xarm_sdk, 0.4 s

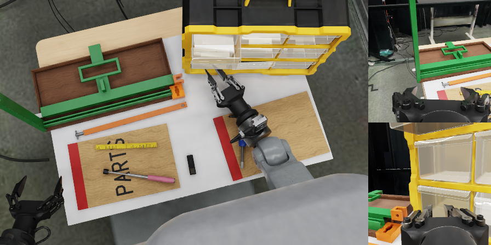R 488 -176 69, 94 31 -14, 31 -95 0, 26. L 286 322 169, 78 -24 -58, -27 -96 3, 89. Camera 120 1 1197, 20 -5 -98, -25 -97 0
right.set_servo_cartesian([488.4, -176.0, 69.3, -179.2, -82.0, 17.1])
right.set_gripper_position(248)
left.set_servo_cartesian([286.1, 322.2, 169.4, 176.6, -54.4, -13.1])
left.set_gripper_position(850)

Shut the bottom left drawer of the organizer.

right.set_servo_cartesian([490.6, -177.0, 69.2, -179.0, -81.9, 16.9])
right.set_gripper_position(243)
